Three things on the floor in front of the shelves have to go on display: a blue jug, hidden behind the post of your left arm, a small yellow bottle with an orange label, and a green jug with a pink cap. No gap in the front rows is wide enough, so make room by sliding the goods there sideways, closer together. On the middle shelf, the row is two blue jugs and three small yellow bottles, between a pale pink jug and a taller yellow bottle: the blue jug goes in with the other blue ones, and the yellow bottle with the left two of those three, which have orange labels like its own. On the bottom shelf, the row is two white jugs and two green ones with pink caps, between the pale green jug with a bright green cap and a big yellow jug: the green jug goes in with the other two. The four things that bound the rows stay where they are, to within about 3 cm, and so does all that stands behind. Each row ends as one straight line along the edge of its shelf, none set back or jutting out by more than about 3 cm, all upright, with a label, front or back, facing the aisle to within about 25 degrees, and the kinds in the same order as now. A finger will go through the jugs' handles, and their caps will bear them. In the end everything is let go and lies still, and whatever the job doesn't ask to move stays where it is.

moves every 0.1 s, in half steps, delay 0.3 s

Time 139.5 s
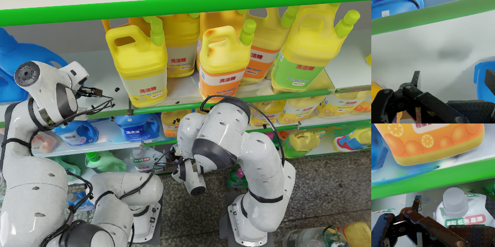C560 R497791380478554581597523511088e527638324 L405688392503589546400499507087e440635246

R502532502497492488500
R502520502499494490500
R502516500499494492500
R502516502499494492500
R500516504499494492500
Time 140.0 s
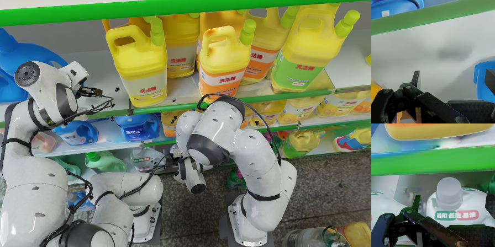C560 R498798380478559578598511519088e524643328 L405688392503589546400499507087e440635246

R500516502499494494500
R500516500499494494500
R502512502499496494500
R500504502
hold
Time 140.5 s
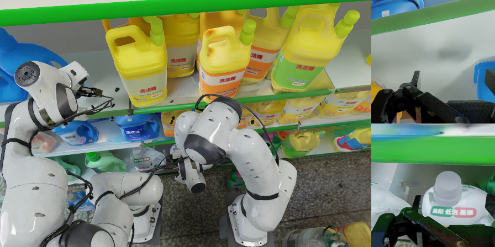C560 R498802380479561576597504524088e522646330 L405688392503589546400499507087e440635246

hold
hold
L493504485496492498500
L487506471491482493500
L481508452487474491500
L479506446485470489500
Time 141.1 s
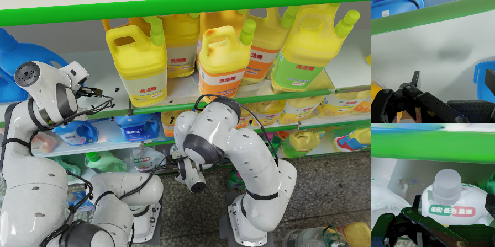C560 R498804380479562576597502525088e522647330 L405688391503589546400500506087e441635246

L479510444483468488500
L481510446483468488500
L485512450483468486500
L483514450483468486500
L483516452483470486500
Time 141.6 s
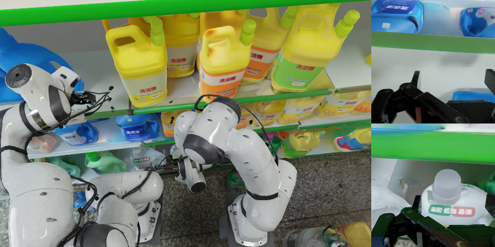C560 R498803380479562576597502525088e522646330 L400690380501593536402508482087e447635245

L484514454483470486500
L486516456483468484500
L486516458484468482500
L486516462486470483500
L483516464486470483500
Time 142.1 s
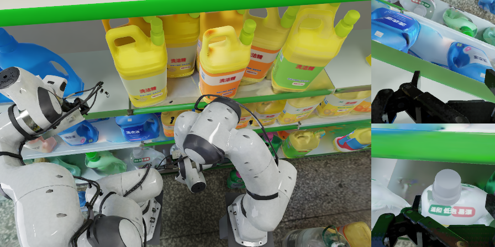C560 R498803380479562576597502525088e522646330 L395695365505598521415515450087e455633248

L485516466486470481500
L485516468486472481500
L484516474486472481500
L484516476486470479500
L484518480488470479500
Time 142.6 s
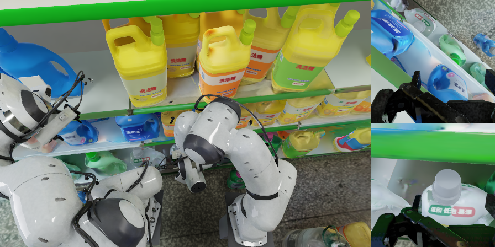C560 R498803380479562576597502525088e522646330 L391700355517598510436519425087e456628255

L480516482490470479500
L481518488490470477500
L481518492490472475500
L478520498492472477500
L478518500492472477500
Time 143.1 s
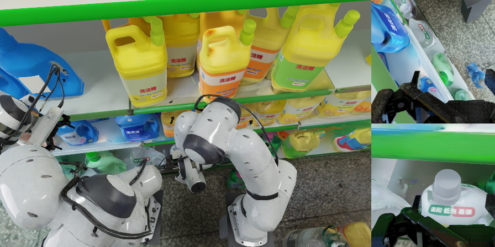C560 R498803380479562576597502525088e522646330 L387705349533594507464519409087e453623264

L478518502494470475500
L476520504496470476500
L473520509498470476500
L475520510498470476500
L473518511500470476500
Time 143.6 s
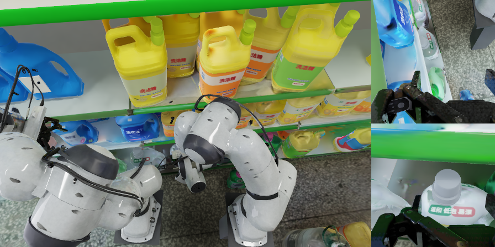C560 R498803380479562576597502525088e522646330 L381711348551585512495517402087e445618278

L475518514502470478500
L475518514504470478500
L475518514506470478500
L474516518508470479500
L474514518510468479500
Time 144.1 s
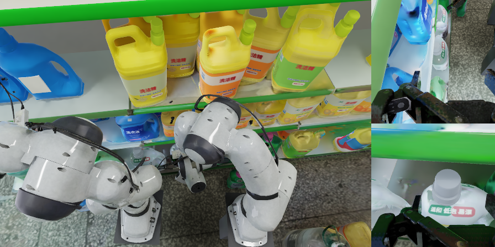C560 R498803380479562576597502525088e522646330 L376716350561574527523515404087e437617292

L474512520512468479500
L472512519514470481500
L471512525514472481500
L473510528514470481500
L473506530516470481500
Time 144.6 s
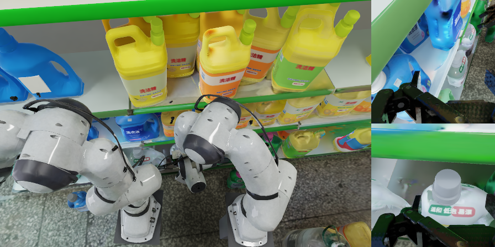C560 R498803380479562576597502525088e522646330 L369721354563557553556514418087e428619307

L473504530518470482500
L471502531520472482500
L470504535520472482500
L470502535520474482500
L471500533520474482500
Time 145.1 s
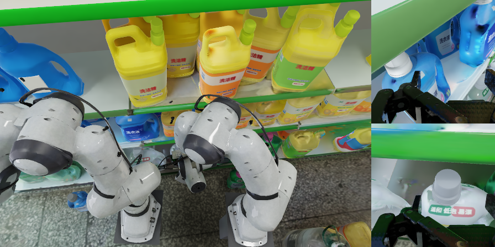C560 R498803380479562576597502525088e522646330 L362723361553538576578512439087e420623316

L480500520513484489500
L484498519511488491500
L484494521511488489500
L484500519513486489500
L489502515509488493500
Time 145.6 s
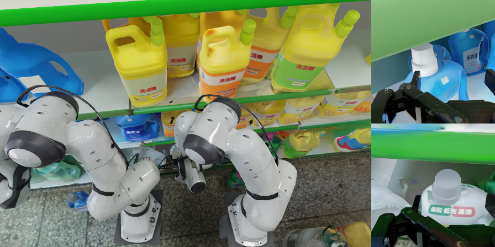C560 R498803380479562576597502525088e522646330 L356723369540518590590508458087e413628321

L487496513509490493500
L487496511509492493500
L489500509509492493500
L489502511507490493500
L491498509507492495500
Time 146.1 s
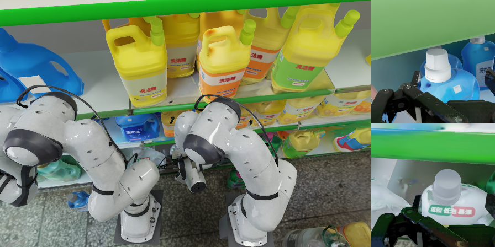C560 R498803380479562576597502525088e522646330 L352722373532507595595504468087e411630323

L496498504
hold
hold
hold
hold
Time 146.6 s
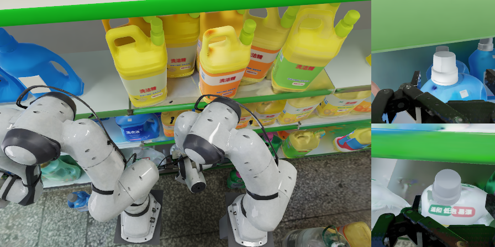C560 R498803380479562576597502525088e522646330 L350722375526501596596501474087e409631324

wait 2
L503500514
L505500529502498500500
L508500545502496498500
L509500549502494498500
L505498529
L506498525
L506498525
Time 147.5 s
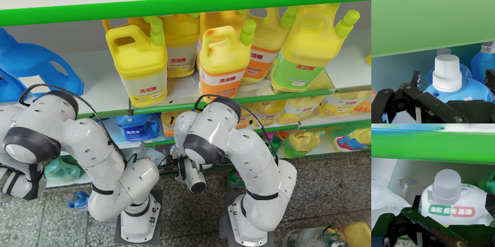C560 R498803380479562576597502525088e522646330 L352722381526500597597502475087e410631325

L507498531
L504500520500498498500
L501498512
L503498512
L504498517
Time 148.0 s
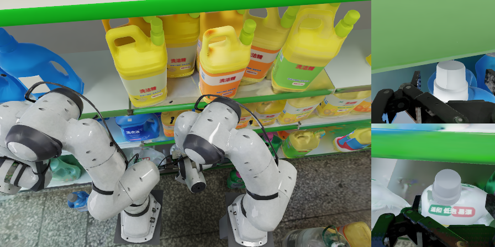C560 R498803380479562576597502525088e522646330 L353722388525499597597501475087e412630326

L503498514
L503498512498496500500
L503500512
L505498511
L501498506
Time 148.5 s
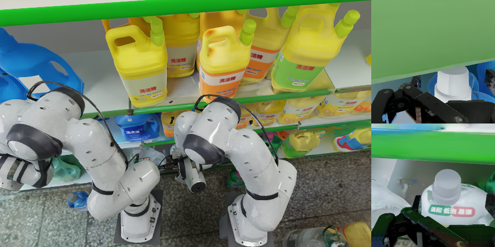C560 R498803380479562576597502525088e522646330 L354722391524499597597501476087e413630326

L500500502500500500460
L500500502500500500460
L500500502500500500460
L500500502500500500460
L500500500500498500460
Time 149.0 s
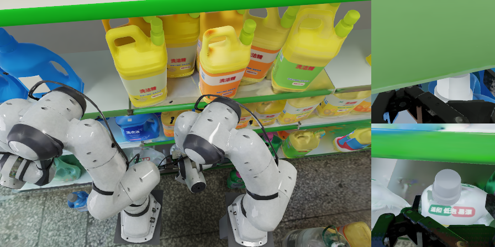C560 R498803380479562576597502525088e522646330 L354722393523499597597501477080e414629326

L500500500500498500460
L500500500500500500460
L500500500500500500460
L500500500500500500460
L504492500500500500460
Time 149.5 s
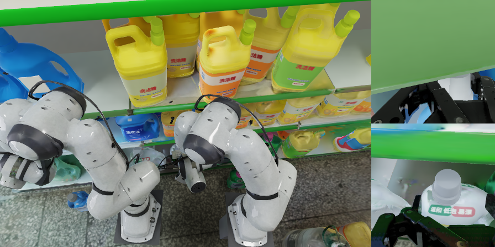C560 R498803380479562576597502525088e522646330 L354722393523499597597501477044e414629326

L506482501
L514484501
L522484500
L534484501
L540484502
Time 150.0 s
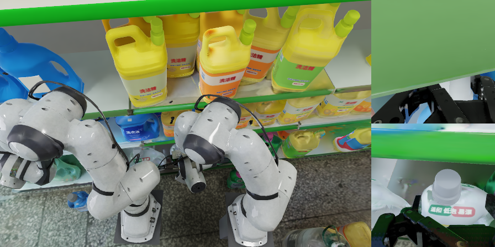C560 R498803380479562576597502525088e522646330 L355722393522500598598501478044e415628325

L550484501
L554484501
L556484501
L556484501
L554484501
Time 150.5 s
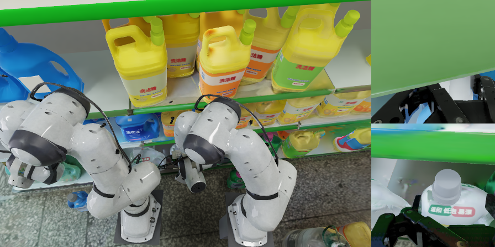C560 R498803380479562576597502525088e522646330 L364722393522501597597501478044e420624321

L554484501
L554484503504502498490
L554484503
L534484503
L528482503
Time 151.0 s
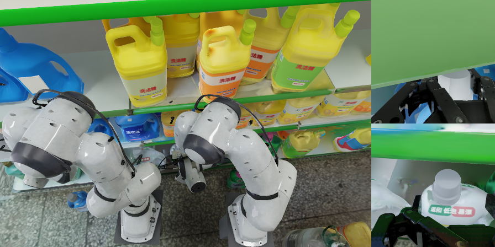C560 R498803380479562576597502525088e522646330 L378722393523501597597501477044e427620313

L524482502
L524482502
L522484502
L518482504
L512482505
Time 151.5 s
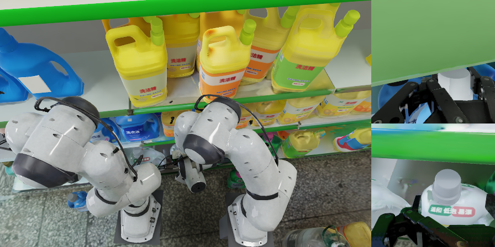C560 R498803380479562576597502525088e522646330 L386722394523501597597501477044e431618307

L512484503
L508484505
L504488504
L500494504
L496498504
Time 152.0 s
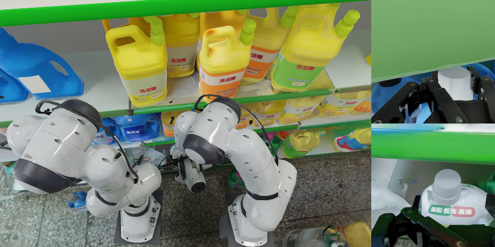C560 R498803380479562576597502525088e522646330 L390722394523501597597501477044e432617305

L496500504
L498498502502502500540
L498498502500500500540
L498498500500500500540
L498498500500500500536
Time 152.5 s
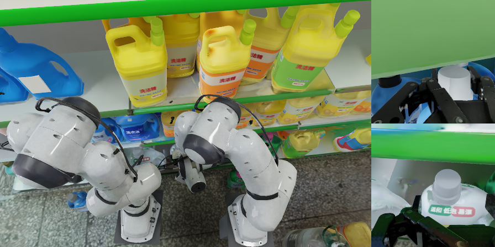C560 R498803380479562576597502525088e522646330 L389722394523499597597501477044e431618307

L500498500500500500527
L500498500500500500519
L500500500500500500510
hold
hold
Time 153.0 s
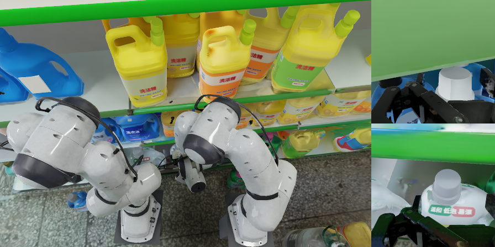C560 R498803380479562576597502525088e522646330 L389722394524499597597501476081e431618307

hold
L496500482
L491500465
L485500442
L486498434500498500500
L487504430496500500500
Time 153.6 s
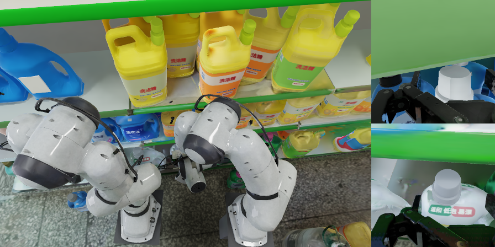C560 R498803380479562576597502525088e522646330 L388722392524500597597501476087e431618306

L490508433494500499500
L490518435490500499500
L494524435490500499500
L496528435488500499500
L496530437488500499500
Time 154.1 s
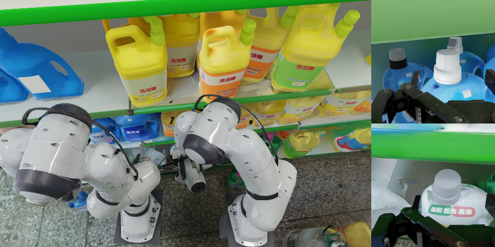C560 R498803380479562576597502525088e522646330 L385724375523503597597500477087e430618301

L498534440486502499500
L498534440486502499500
L498536438486500499500
L500536438488500497500
L502538440488500497500
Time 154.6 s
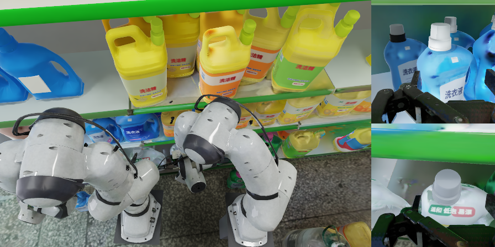C560 R498803380479562576597502525088e522646330 L384731361523513597597497478087e430618298

L500538442488502499500
L500536442486502499500
L502534438486500499500
L502536438488500499500
L504538440488500499500e461518524
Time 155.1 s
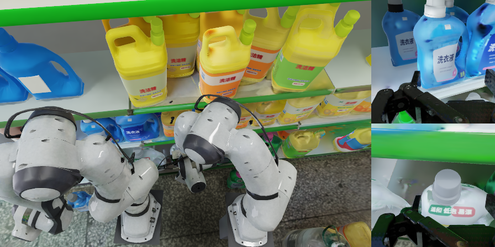C560 R498803380479562576597502525088e522646330 L384742343523526594597492478087e424620302

L502540442488502497500
L499536444488502497500
L500536442490500499500
L500538442492500499500
L501542444492502497500
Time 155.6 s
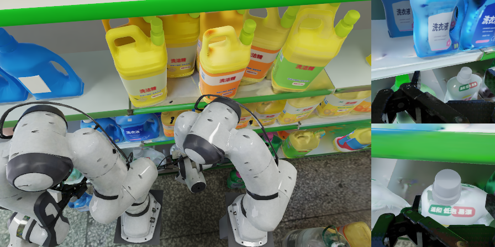C560 R498803380479562576597502525088e522646330 L384752328524537590597487480087e416624307

L499544444492502497500
L495544447492502499500e448538501
L495544449494500499500e450538493
L493550451494500499500
L492554453
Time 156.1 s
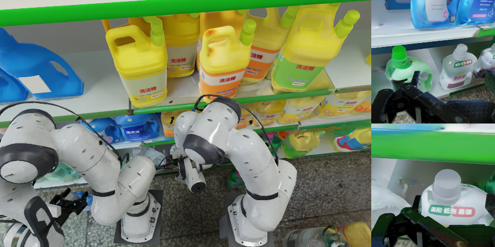C560 R498803380479562576597502525088e522646330 L384763313525545586597484480087e402632311

L488556461498500500500
L486556462
L483558466
L483560468502498502500
L481564472504496502500
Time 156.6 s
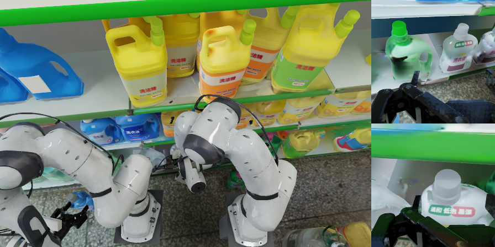C560 R498803380479562576597502525088e522646330 L383777300525549583597483481087e389645309

L478562476504496502500
L476564482506496503500
L475564486506496505500
L475566492506494505500
L471566493506492505500
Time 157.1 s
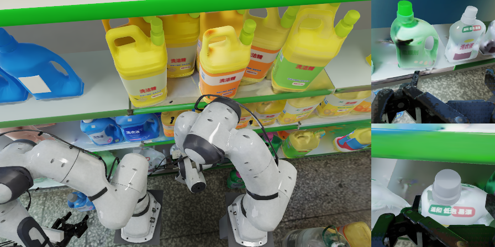C560 R498803380479562576597502525088e522646330 L378792292522549584597485483087e378660303

L468566499508492505500e484558458
L468566501508492505500
L468564503506492505500
L465564507506490505500
L464562515506490505500
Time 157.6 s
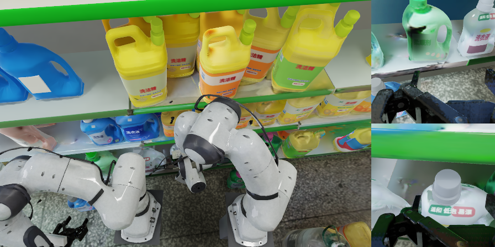C560 R498803380479562576597502525088e522646330 L371809291516546588599489488087e372676295

L464562515508488505500
L462560514507488507500
L460558516507486507500
L460558522506486505500
L459556526506486503500
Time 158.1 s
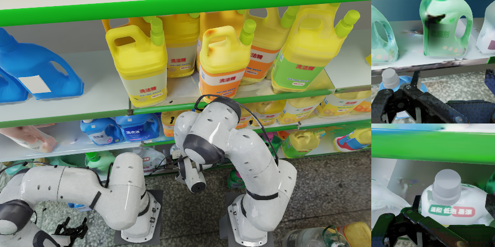C560 R498803380479562576597502525088e522646330 L362825293506542591600494496087e370690288

L457554528506486505500
L455554526506484505500
L457552526504482502500e509542473
L457552528504482502500e511542473
L455548530506482505500
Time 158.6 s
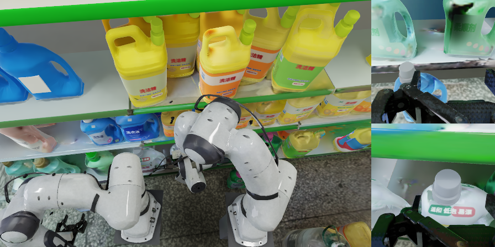C560 R498803380479562576597502525088e522646330 L352839300493537592600498509087e371703284

L459548528506484503500
L476532520504490500500
L476524516502490500500
L475520514502490502500
L476528520502490502500e512526483
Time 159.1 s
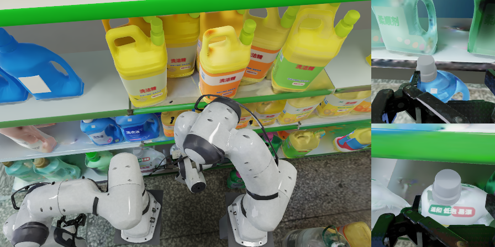C560 R498803380479562576597502525088e522646330 L342851307479534592597500523087e373713280

L482526516504492500500e512524481
L483516506504492500500
L489510505502494502500
L491512511
L489512511502494500500
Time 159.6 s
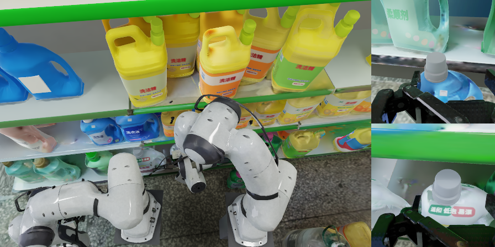C560 R498803380479562576597502525088e522646330 L337856311472532590595500530087e375718279

L489512507
L491512507502494500500
L489508507e508508485
L494504503e506504484
hold
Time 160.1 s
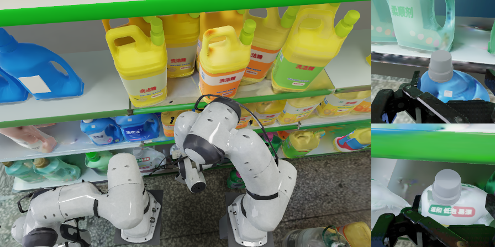C560 R498803380479562576597502525088e522646330 L335859312468532589594500533087e376721278

hold
L502498504
hold
hold
hold
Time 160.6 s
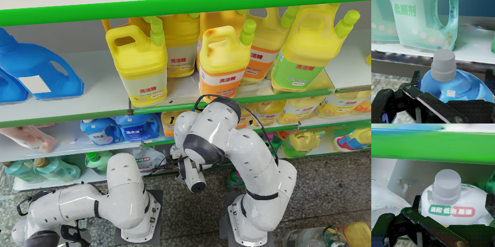C560 R498803380479562576597502525088e522646330 L334860313467532589594500535087e377722276

hold
L489506515
L479512532502498502500
L473522546
L478522542
L481516530
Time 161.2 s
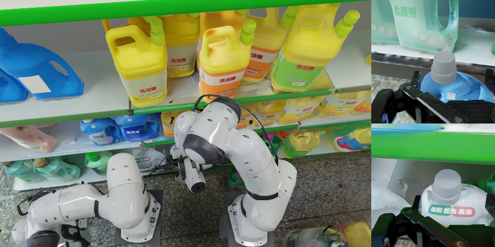C560 R498803380479562576597502525088e522646330 L332860315467530589594501535087e377722277

L487508515
L493510513
L494510518
L492510519
L492508515e504510500
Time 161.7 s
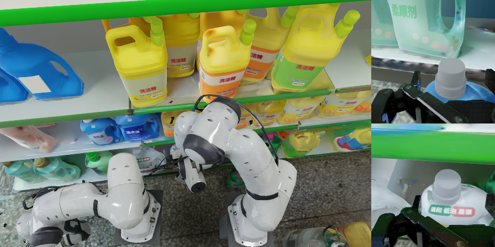C560 R498803380479562576597502525088e522646330 L328863323466530589594501535087e377726281

L493506509e505508494
L495506510
L497506510
L497506510
L497506508
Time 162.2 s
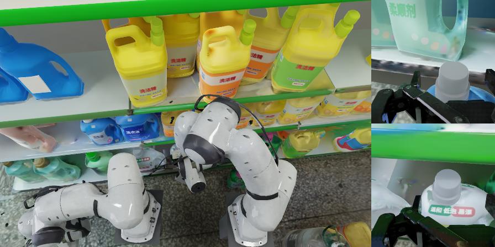C560 R498803380479562576597502525088e522646330 L326864327466530589593501536087e377727282

L498504504
L498504502500500500460
L498504502500500500460
L498502502500500500460
L500502502500500498460
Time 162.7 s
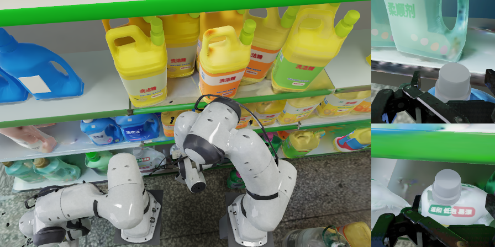C560 R498803380479562576597502525088e522646330 L326865329466530589594501535086e378728282

L500502502500500500460
L500502500500500500460
L500502500500500500460
L498502500500500500460
L498502500500500500460
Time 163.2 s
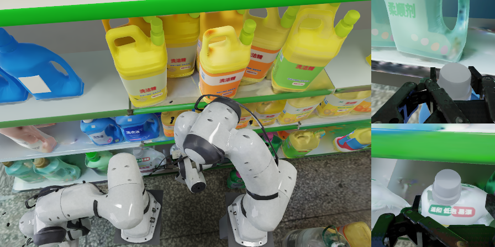C560 R498803380479562576597502525088e522646330 L326865329466530589594501535045e378729282

L498498498500500500460
L500496498
L500488498
L498478498
L498462500
L496448504
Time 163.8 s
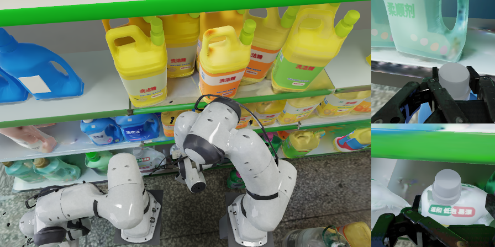C560 R498803380479562576597502525088e522646330 L326865329466530589594501535043e378728282

L493428505506500501490
L493418507506500501490
L497404506506502501490
L497394506506502501490
L500376504506502501490
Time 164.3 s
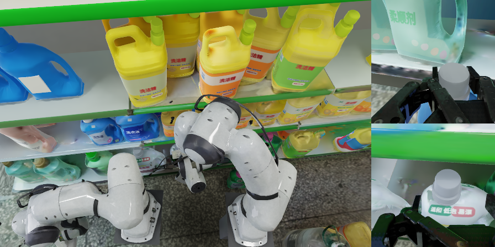C560 R498803380479562576597502525088e522646330 L326859328467533588594501535043e375719281

L502362504506502501490
L508356505506502501490
L507358507506502499490
L509362507506502499490
L509362507506502501490
